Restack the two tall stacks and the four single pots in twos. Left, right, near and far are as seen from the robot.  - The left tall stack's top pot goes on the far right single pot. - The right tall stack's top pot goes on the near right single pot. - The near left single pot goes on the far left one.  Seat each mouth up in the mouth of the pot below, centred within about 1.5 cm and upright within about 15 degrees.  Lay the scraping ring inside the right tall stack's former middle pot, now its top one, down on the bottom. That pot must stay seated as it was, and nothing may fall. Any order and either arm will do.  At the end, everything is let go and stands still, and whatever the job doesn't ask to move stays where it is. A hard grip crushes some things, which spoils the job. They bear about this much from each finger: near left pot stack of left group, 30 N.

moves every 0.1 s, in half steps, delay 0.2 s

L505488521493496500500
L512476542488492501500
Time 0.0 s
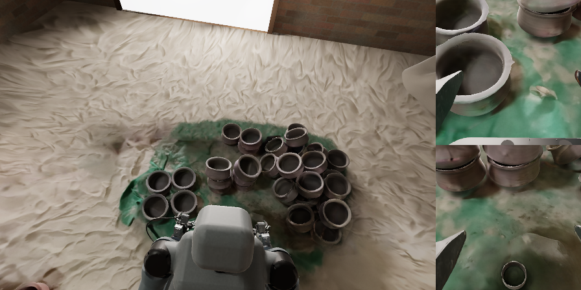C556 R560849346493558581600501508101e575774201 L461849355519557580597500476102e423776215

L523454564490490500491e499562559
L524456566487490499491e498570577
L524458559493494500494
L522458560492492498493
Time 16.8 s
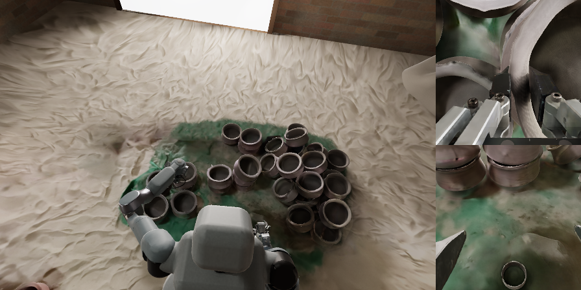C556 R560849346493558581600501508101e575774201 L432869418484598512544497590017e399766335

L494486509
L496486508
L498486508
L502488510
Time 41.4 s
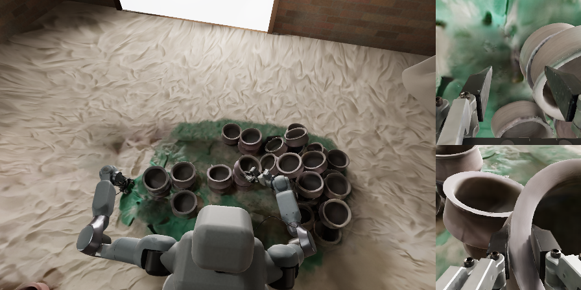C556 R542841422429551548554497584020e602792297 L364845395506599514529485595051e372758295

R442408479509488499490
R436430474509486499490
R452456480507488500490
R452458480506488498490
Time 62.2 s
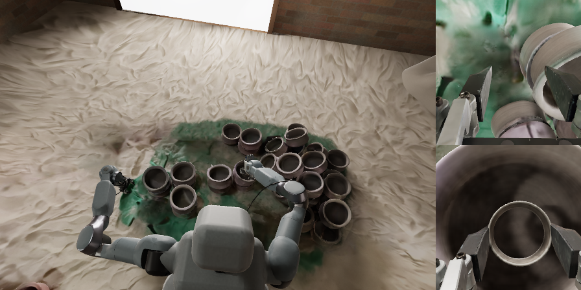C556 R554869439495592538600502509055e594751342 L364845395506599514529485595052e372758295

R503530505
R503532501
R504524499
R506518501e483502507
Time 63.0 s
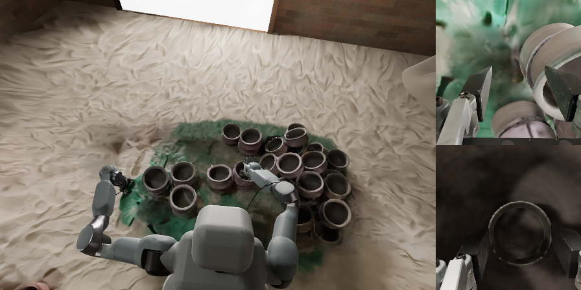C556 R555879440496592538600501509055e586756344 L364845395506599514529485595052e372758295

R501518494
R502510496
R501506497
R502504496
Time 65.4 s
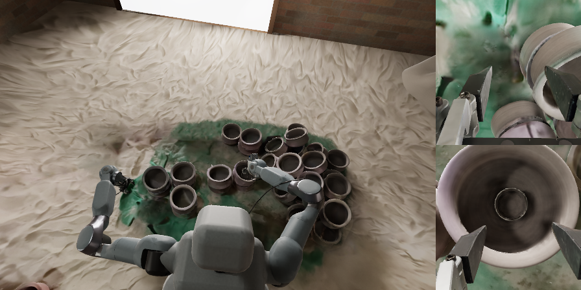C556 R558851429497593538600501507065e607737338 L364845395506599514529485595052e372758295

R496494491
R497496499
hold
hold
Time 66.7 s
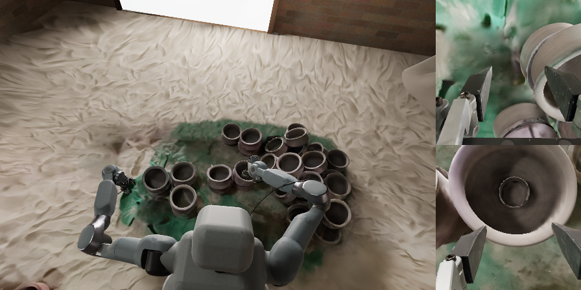C556 R557848424496593537600501508065e610733336 L365846396503599514534486593052e373759296

L549512525503524515505
L536508517502516510500
L529506514501512509500e499492513
L522506514501512509500e497488514
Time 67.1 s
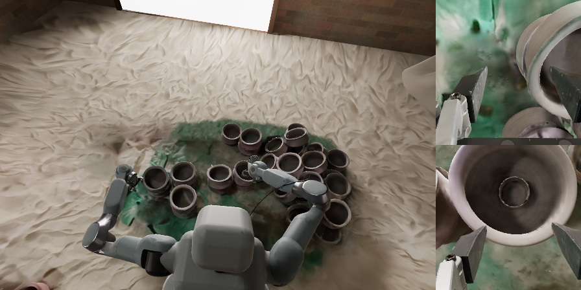C556 R557848424496593537600501508065e610733336 L374848400493599516549489586061e375762298

L521504512501512509500
L517504510502508506500
L518504509501506504500
L515504507501506504500
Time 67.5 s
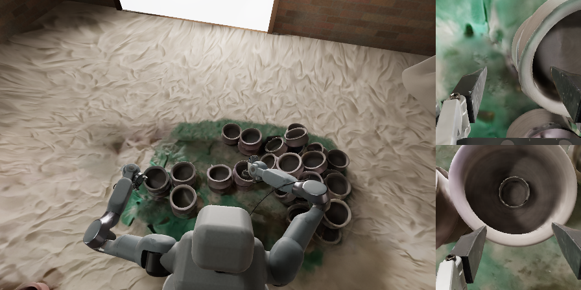C556 R557848424496593537600501508065e610733336 L378850403489598517556492582061e375762300

L515502507501506504500e497490509
L513504508501506504500e497488509
L509502506501506504500
L505500504
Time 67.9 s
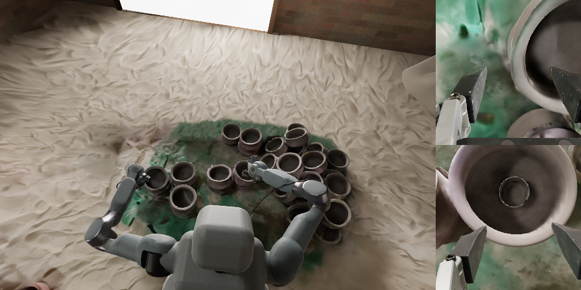C556 R557848424496593537600501508065e610733336 L381851404486597518560493580061e376762302

L504500502
hold
hold
hold
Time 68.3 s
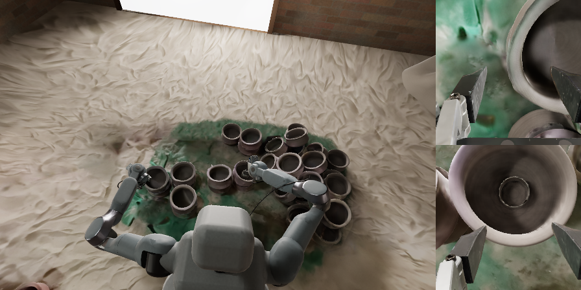C556 R557848424496593537600501508065e610733336 L382851405485597519562494579061e376762303

L498520504
L494540509
L489556505
L485556506
L490536502
L491530501
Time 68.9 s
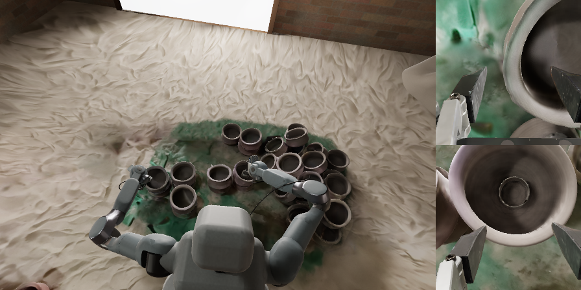C556 R557848424496593537600501508065e610733336 L381859407486597519562494578061e378765304

L492528506
L493532500
L494524502
L494520502
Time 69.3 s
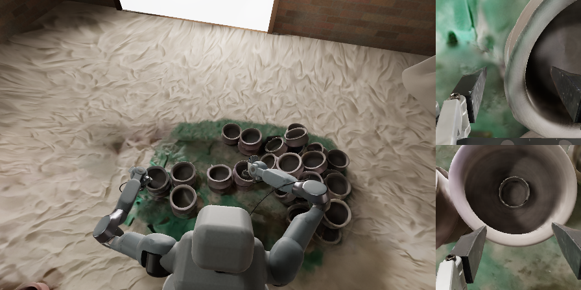C556 R557848424496593537600501508065e610733336 L380865408485597519562494578061e380768306

L494516502e502496513
L494516499e501494512
L491514501
L491514501
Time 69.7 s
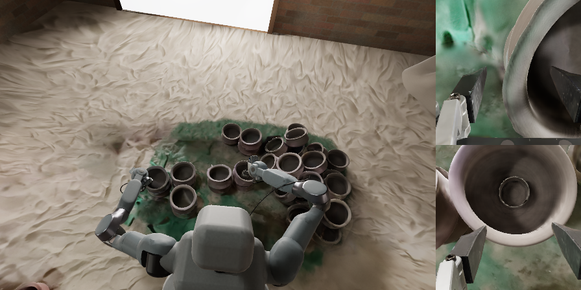C556 R557848424496593537600501508065e610733336 L380869408486597519562494578061e382769307

L496514501
L496508498497500499492
L497504499497500499492
L497500499500498500484
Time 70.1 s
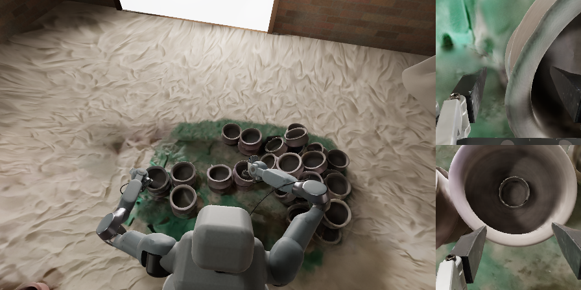C556 R557848424496593537600501508065e610733336 L379872409486597519562494578060e382769308

L498502497500500500484
L499502498500500500484
L499500498500500500484
L499500498500500500484
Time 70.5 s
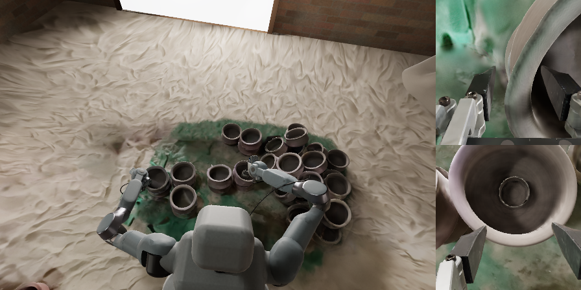C556 R557848424496593537600501508065e610733336 L379872409486597519562494579042e382769309

L499500498500500500484
L500500500500500500484
L500500500500500500485
L500500500500500500487
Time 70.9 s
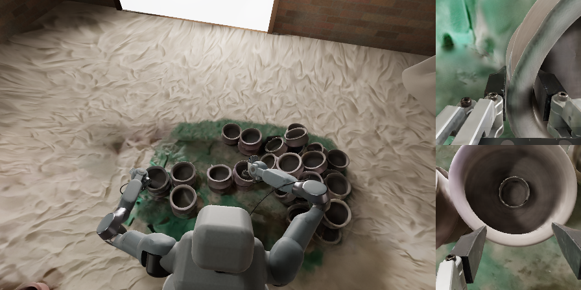C556 R557848424496593537600501508065e610733336 L379872408486597518562494579022e382769309

L500500500500500500492
L500500500500500500492
L500500500500500500492
hold
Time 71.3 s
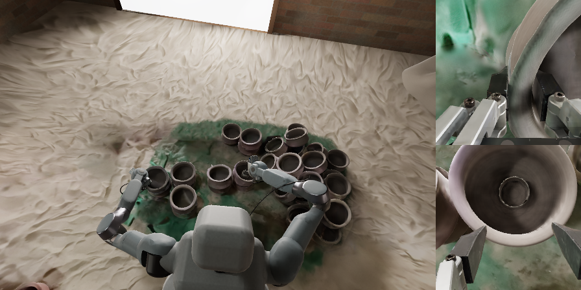C556 R557848424496593537600501508065e610733336 L379872408486597518562494579020e382769309

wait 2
L501490502498500497490
L502480503495500493490
L501478512495498486490
L501478519494498480490
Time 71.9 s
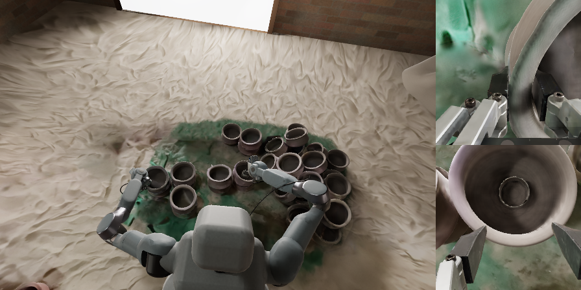C556 R557848424496593537600501508065e610733336 L380871408487598517562494578019e383769310

L498482521495498482490
L494486519495498486490
L496488515499496491490e500484522
L496492512e494484509
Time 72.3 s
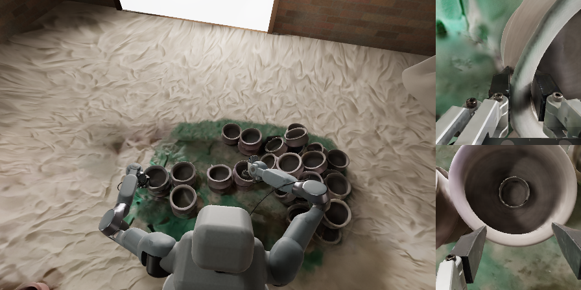C556 R557848424496593537600501508065e610733336 L380869410499599511561492578018e384768314

L496492508
L496492508
L496492508
L496492508
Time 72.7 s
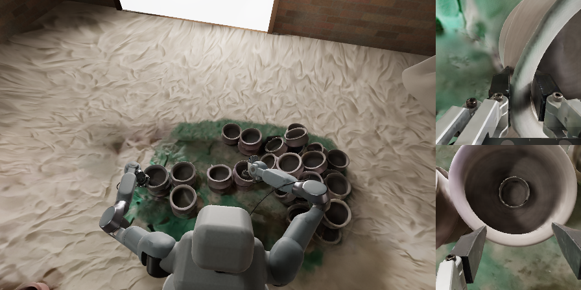C556 R557848424496593537600501508065e610733336 L381869410502599510560491579018e384767316

L496492508
L497492507
L501496504
L502498503
L502498503
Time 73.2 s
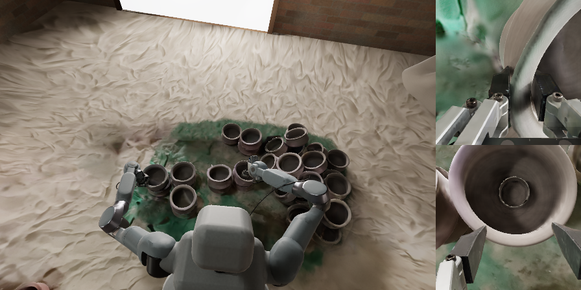C556 R557848424496593537600501508065e610733336 L380868411502599511560490580018e384766316

L505504507501502494490
L506508508502502489490
L502512506500502490490
L499514506500500490490
L501510502500500493490
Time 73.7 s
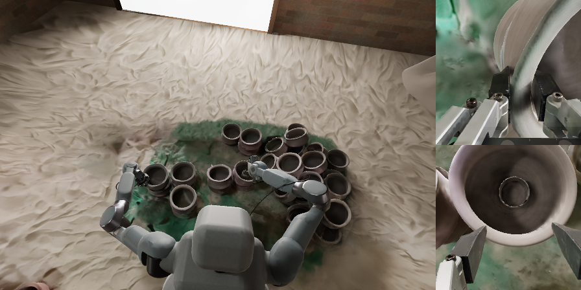C556 R557848424496593537600501508065e610733336 L380869412506599512560487579018e385766318

L493512493
L490514492
L493514490
L495512489e499492506
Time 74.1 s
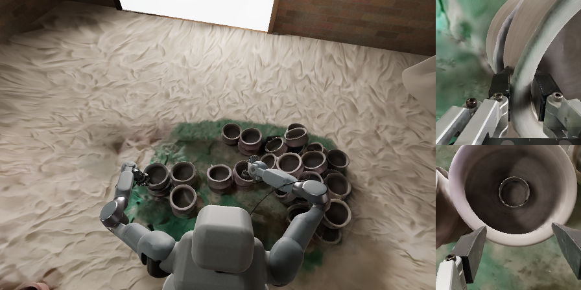C556 R557848424496593537600501508065e610733336 L381870414511599513560483578018e384762321

L498510490e499492506
L496510488
L496510488
L496510488
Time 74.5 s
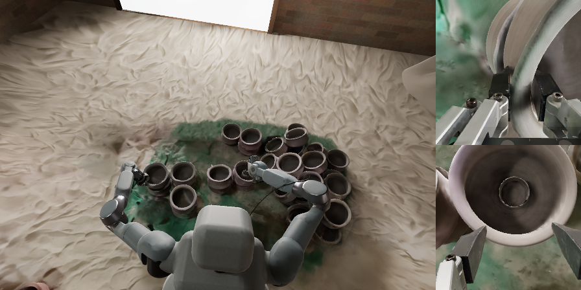C556 R557848424496593537600501508065e610733336 L381870414511598513560483578018e384761322

L498510490
L496508491
L497506492
L499504496
L499502496
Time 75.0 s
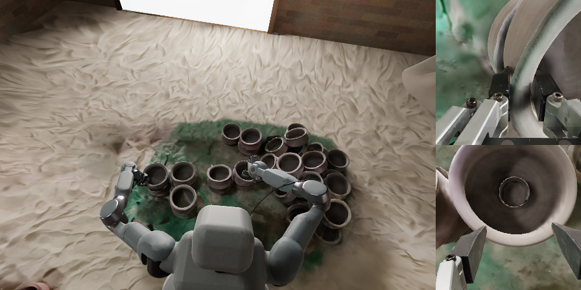C556 R557848424496593537600501508065e610733336 L381870414511599513560483578018e384761322

L499502496
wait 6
L498500497
L501502494
L503502493
L504504492
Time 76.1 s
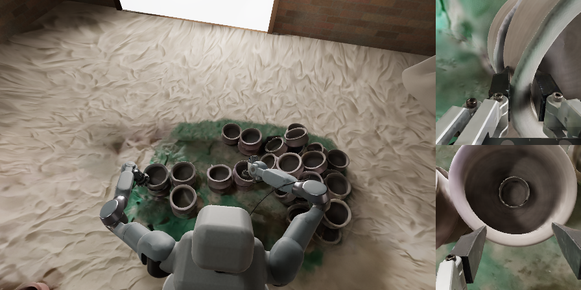C556 R557848424496593537600501508065e610733336 L381871413511599513560483578018e384761321

L501502494
hold
hold
hold
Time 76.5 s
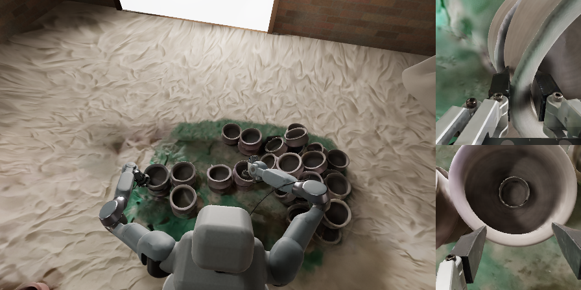C556 R557848424496593537600501508065e610733336 L382871412511599513560483578018e384761321

L497500499500500500535
L497498499500500500535
L501494504502500499527
L508494509502500499509
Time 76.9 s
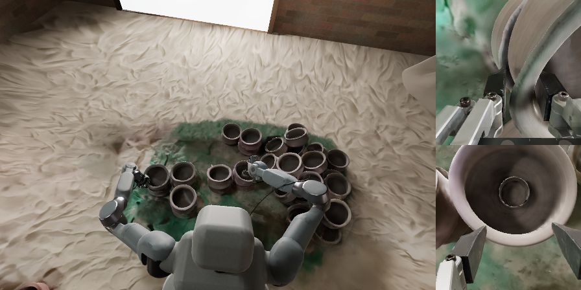C556 R557848424496593537600501508065e610733336 L381872411510599512560485579034e383761320

L510474508
L506454505
L493426500
L487410492
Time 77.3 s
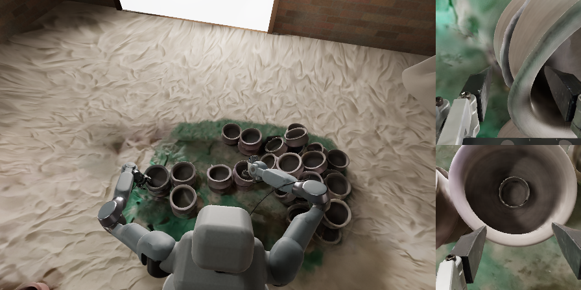C556 R557848424496593537600501508065e610733336 L381869411510599511560485579051e382759319

L471416476
L459432462
L450448452
L452454453
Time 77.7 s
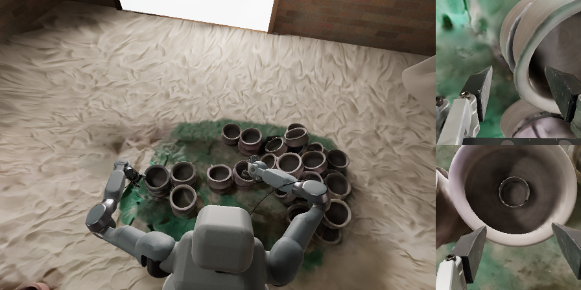C556 R557848424496593537600501508065e610733336 L375853407510599512559484579051e375751312

L465464463
L475472474
L494488487e491462497
L499496496e497478502
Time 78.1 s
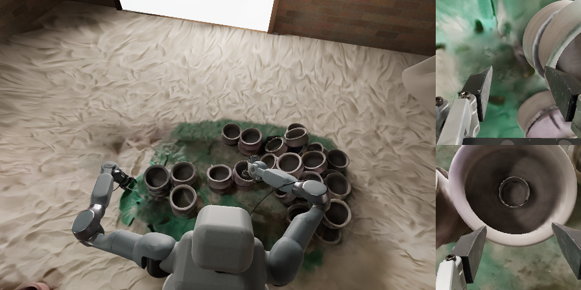C556 R557848424496593537600501508065e610733336 L365844398510599512559484579051e369742304

hold
hold
hold
hold
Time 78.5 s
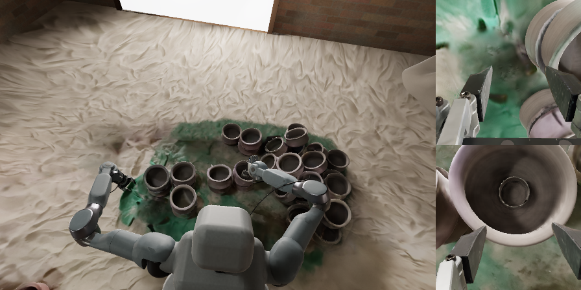C556 R557848424496593537600501508065e610733336 L365844397510599512560484579051e368738303

hold
hold
hold
hold
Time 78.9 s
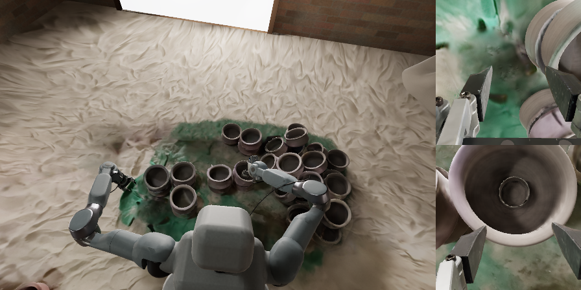C556 R557848424496593537600501508065e610733336 L365844397510599512560484579051e368738303

hold
hold
hold
hold
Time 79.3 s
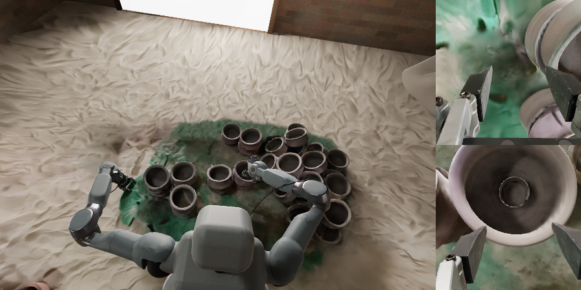C556 R557848424496593537600501508065e610733336 L365844397510599512560484579051e368738303

hold
hold
hold
hold
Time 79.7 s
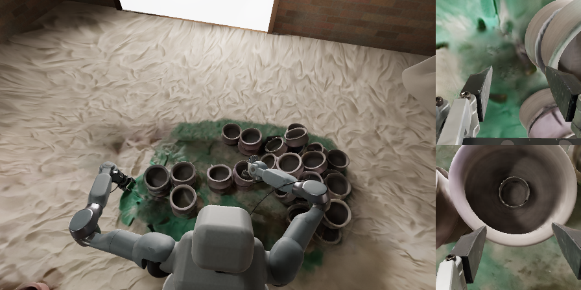C556 R557848424496593537600501508065e610733336 L365844397510599512560484579051e368738303

done
